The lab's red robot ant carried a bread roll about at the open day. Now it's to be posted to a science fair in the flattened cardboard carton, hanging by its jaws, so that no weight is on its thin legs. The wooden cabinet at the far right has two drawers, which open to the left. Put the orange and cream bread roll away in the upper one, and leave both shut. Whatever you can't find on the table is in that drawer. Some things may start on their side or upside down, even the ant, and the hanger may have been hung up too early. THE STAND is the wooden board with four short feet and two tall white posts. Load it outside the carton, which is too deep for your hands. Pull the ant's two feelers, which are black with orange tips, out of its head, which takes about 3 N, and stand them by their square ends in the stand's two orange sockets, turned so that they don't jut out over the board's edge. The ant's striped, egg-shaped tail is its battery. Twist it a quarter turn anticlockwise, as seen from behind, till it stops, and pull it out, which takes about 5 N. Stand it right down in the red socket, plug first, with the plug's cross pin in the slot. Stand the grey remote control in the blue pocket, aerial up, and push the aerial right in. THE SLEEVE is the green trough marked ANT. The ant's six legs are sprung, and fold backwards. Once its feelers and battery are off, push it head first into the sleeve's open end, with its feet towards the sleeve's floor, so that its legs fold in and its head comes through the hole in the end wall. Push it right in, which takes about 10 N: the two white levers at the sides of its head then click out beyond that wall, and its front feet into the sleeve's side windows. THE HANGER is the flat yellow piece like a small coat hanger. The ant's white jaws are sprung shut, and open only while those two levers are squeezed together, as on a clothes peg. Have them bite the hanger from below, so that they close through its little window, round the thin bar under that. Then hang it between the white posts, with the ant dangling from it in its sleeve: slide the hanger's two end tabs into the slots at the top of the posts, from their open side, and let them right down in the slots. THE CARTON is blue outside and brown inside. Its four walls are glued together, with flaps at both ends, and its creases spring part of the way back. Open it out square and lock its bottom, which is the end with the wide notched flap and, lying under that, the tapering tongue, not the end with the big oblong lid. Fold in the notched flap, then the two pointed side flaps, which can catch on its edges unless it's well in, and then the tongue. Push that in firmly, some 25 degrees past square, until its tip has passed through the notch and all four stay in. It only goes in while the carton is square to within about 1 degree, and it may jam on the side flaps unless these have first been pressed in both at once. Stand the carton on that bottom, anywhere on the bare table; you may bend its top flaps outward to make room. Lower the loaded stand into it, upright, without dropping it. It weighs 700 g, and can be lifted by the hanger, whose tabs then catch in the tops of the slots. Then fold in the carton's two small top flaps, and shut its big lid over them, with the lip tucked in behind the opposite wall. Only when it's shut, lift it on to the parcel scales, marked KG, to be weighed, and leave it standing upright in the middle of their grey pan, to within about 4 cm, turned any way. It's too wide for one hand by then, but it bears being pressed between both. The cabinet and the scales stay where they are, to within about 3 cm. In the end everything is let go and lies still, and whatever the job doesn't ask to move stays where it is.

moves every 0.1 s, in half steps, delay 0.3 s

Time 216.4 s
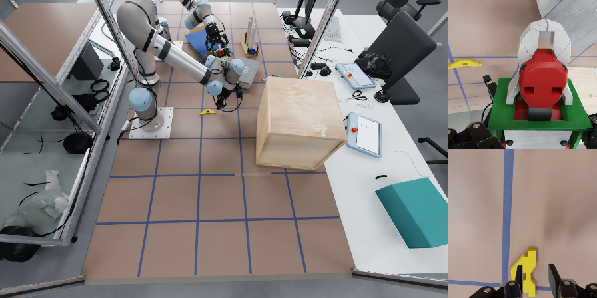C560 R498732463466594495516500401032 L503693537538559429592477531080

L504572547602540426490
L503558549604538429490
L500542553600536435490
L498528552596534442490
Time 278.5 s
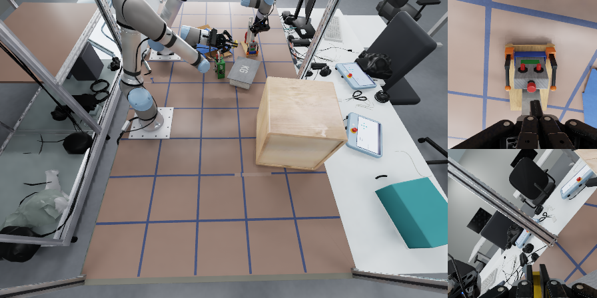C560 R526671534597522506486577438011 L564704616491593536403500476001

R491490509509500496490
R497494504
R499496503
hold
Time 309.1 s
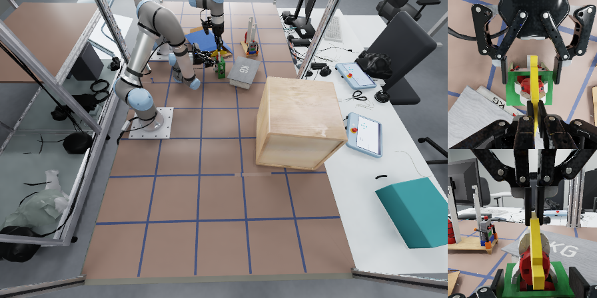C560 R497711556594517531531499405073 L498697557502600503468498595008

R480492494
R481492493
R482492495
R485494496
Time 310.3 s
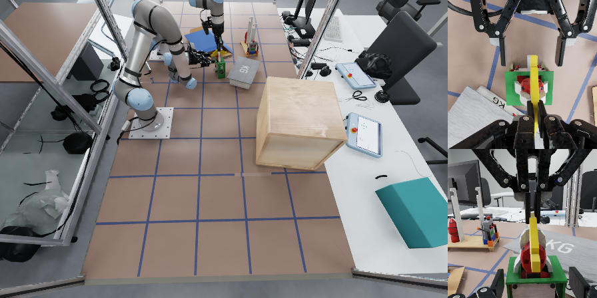C560 R490709554594517531531499405073 L498697557502600503468498595008

R492496497
R492494497
R490494498
R490494498
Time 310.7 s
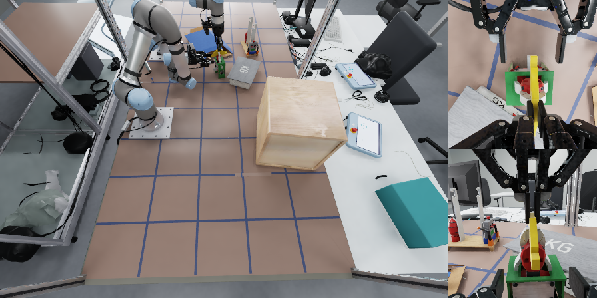C560 R489709553594517531531499405073 L498697557502600503468498595008

R490496498
R492496497
R495496498
R496496500
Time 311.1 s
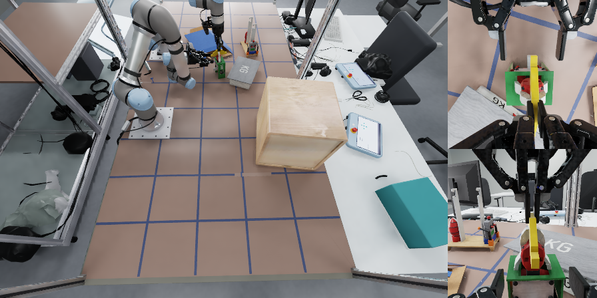C560 R488708553594517531531499405073 L498697557502600503468498595008

R497498499
hold
hold
hold
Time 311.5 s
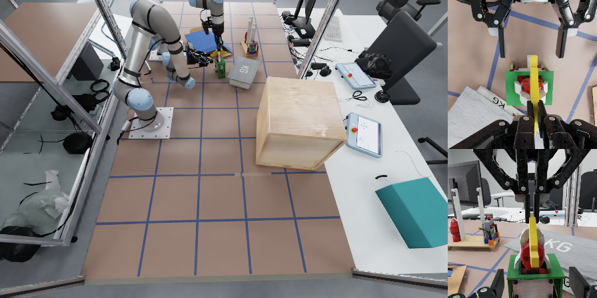C560 R487708553594517531531500405073 L498697557502600503468498595008

hold
L500490500
L500480500
L500470500
L500464500
L500460500
L500458500
L500468500
L500478500
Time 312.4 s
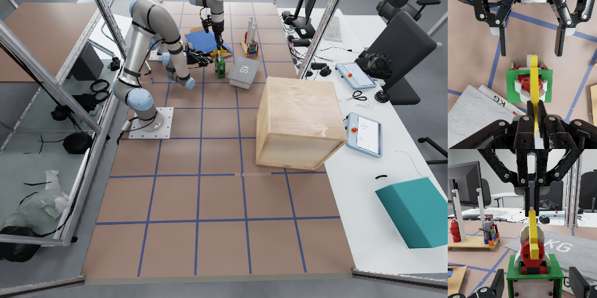C560 R487708553594517531531500405073 L498694557502600503468498595008

L500486500
L500492500
hold
hold
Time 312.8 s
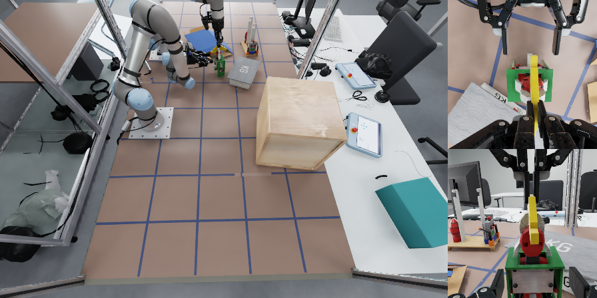C560 R487708553594517531531500405073 L498690557502600503468498595008

hold
hold
hold
hold
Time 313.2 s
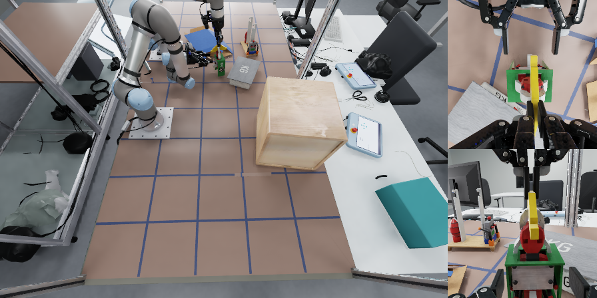C560 R487708553594517531531500405073 L498689557502600503468498595008

hold
hold
hold
hold
hold
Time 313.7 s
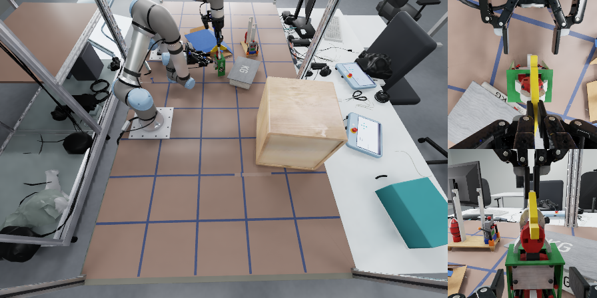C560 R487708553594517531531500405073 L498689557503600502468498595008

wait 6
L501500502500496500493
L504500505500490500493
L509498509500482500493
L514494516500470500493
L519490522499458498493
L523488531499446498493
L527486538498434496493
L531484543498424496493
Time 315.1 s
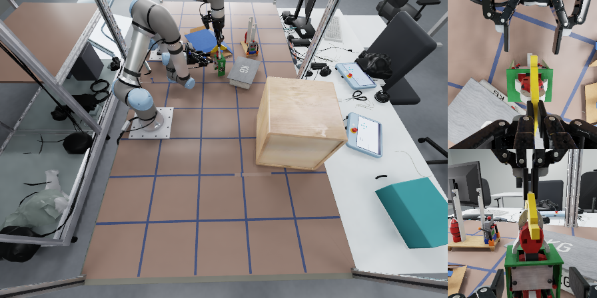C560 R487708553594517531531500405073 L499689558502600503461498592008

L534484548500416496493
L536482554500408496493
L536480558500404496493
L538480562499400494493
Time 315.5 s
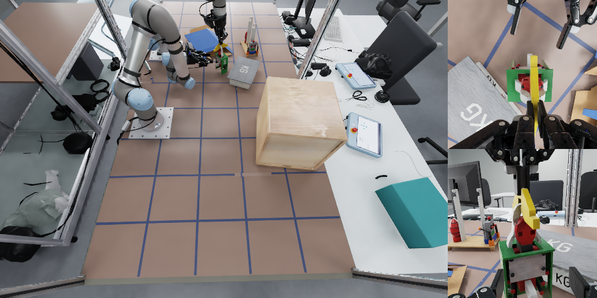C560 R487708553594517531531500405073 L502688562502600503439499579008

L537478564499396494493
L535478565499394494493
L533478566497394495493
L532480564497398495493
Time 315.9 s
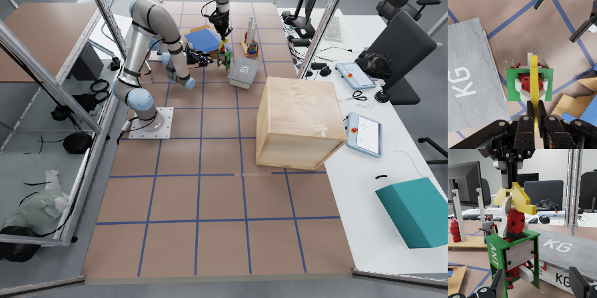C560 R487708553594517531531500405073 L506685569503600504413501550008

L530480563497400495493
L528480560499406494493
L525482557499412494493
L522484552499420494493
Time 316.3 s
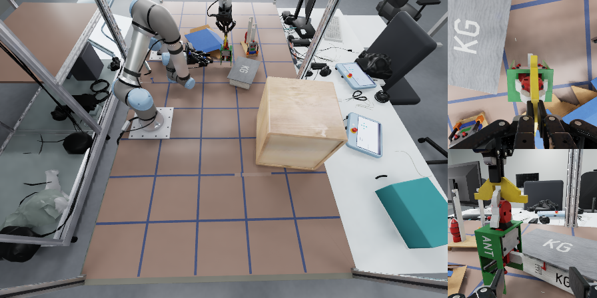C560 R487708553594517531531500405073 L510683577504600505400503508008

L518486547500428496493
L515486542498438496493
L513488533498450496493
L509492524499464498493
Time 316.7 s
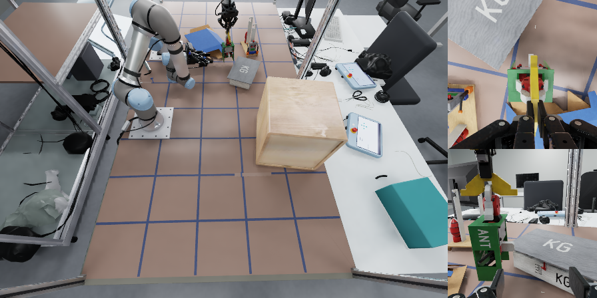C560 R487708553594517531531500405073 L513681583504600506405505471008

L507494514499478498493
L503496507500488500493
L502498504500494500493
hold
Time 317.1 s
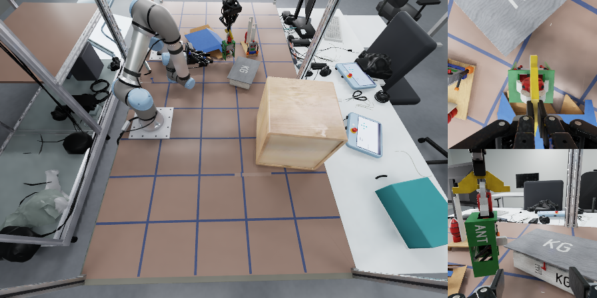C560 R487708553594517531531500405073 L515680588504600506413506450008

hold
hold
L501498502500498500493
L502498504499494498493
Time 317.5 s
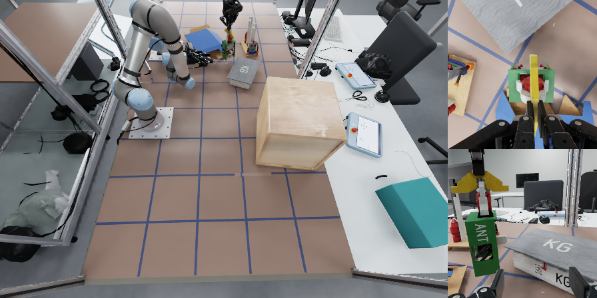C560 R487708553594517531531500405073 L515680588504600506415506447008

L505498506499488498493
L507500510499480498493
L510498513499472498493
L513498518499462498493
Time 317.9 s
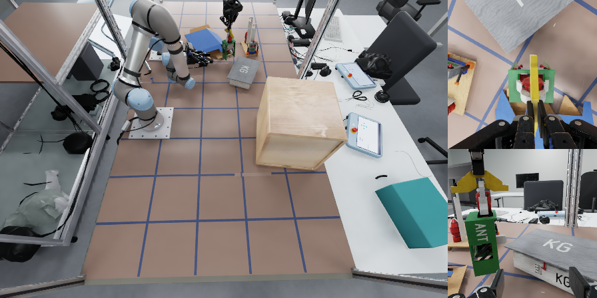C560 R487708553594517531531500405073 L515679588504600506416506446008

L516498521496454497493
L517498527496444497493
L521498530496438497493
L522498534496430497493
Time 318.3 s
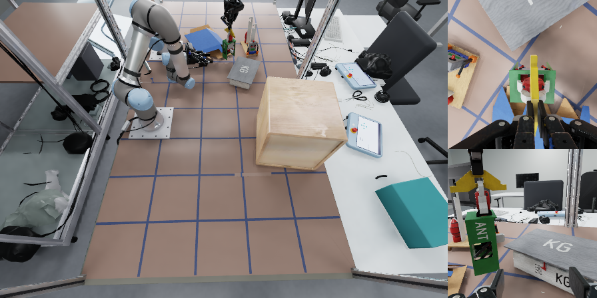C560 R487708553594517531531500405073 L516679590504600506423507437008

L524498537496424497493
L526498541496418495493
L525498544496412495493
L527498547496408495493
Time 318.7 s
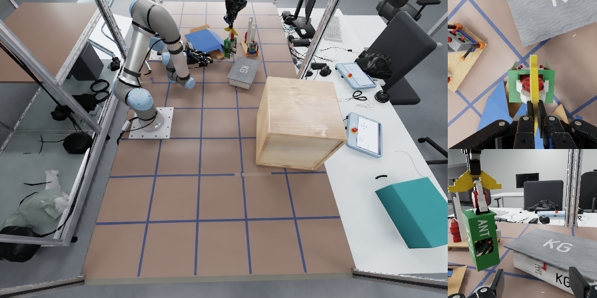C560 R487708553594517531531500405073 L519679594503600506441507419008

L527498549496404495493
L528498551496400495493
L529498553494398496493
L527498553494396496493
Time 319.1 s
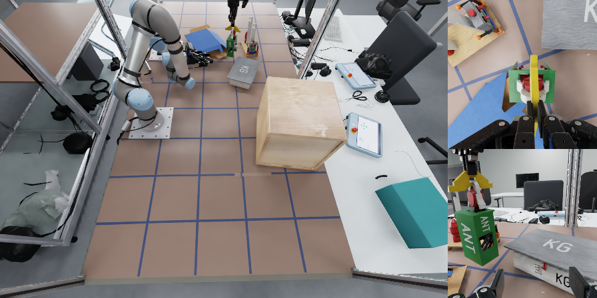C560 R487708553594517531531500405073 L522679599503600506474506404008

L528498555494394496493
L528498555494394496493
L526500556494394496493
L526500556495394498493
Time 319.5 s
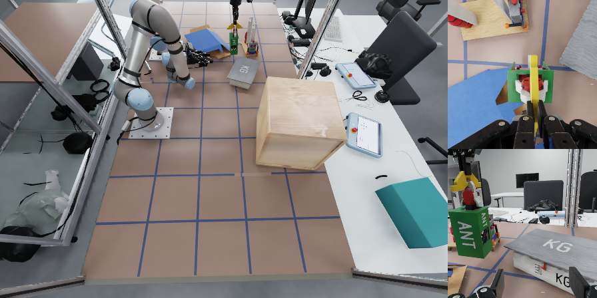C560 R487708553594517531531500405073 L525678605503600505516504401008

L526500556495394498493
L524498555495396498493
L524498555496398497493
L523498553496402497493
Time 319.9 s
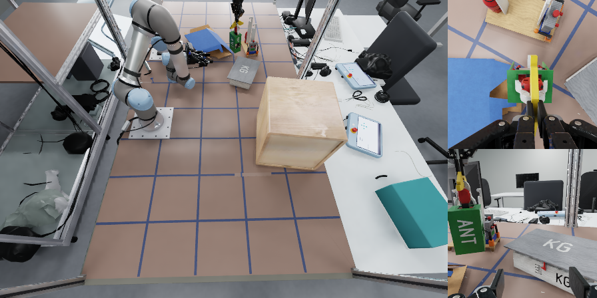C560 R487708553594517531531500405073 L528678612502600504557502418008

L522500552496406497493
L521500550495410498493
L518500547495414498493
L517500545495420498493
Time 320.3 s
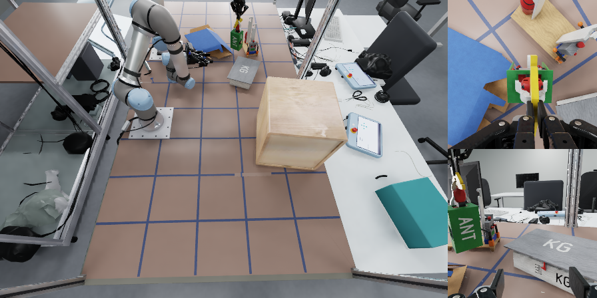C560 R487708553594517531531500405073 L531678619502600503587500450008

L515500542497426499493
L513500538497432499493
L512500534497440499493
L512500530497448499493
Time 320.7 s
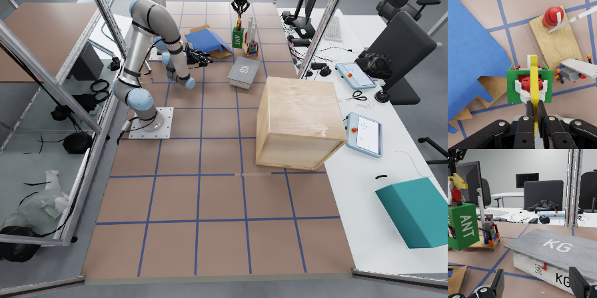C560 R487708553594517531531500405073 L534678625502600502599498484008

L509500524497456499493
L507500519497466499493
L504500514497476499493
L503500507498486501493
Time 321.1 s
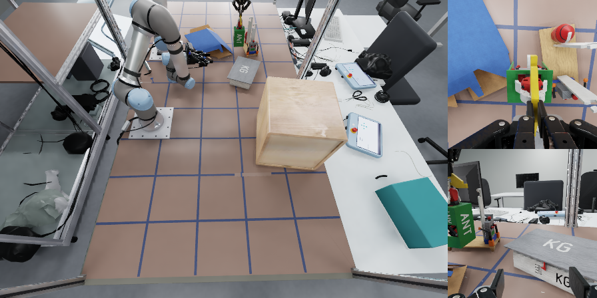C560 R487708553594517531531500405073 L535678629502600501599498511008

L502500504500492500493
hold
hold
hold
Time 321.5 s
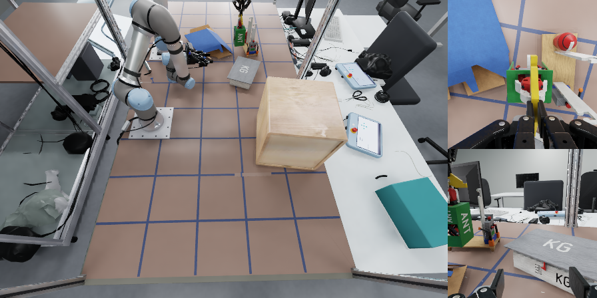C560 R487708553594517531531500405073 L536678631502600501597498522008

hold
L509514500
L526542503499498503493
L533556504497496504493
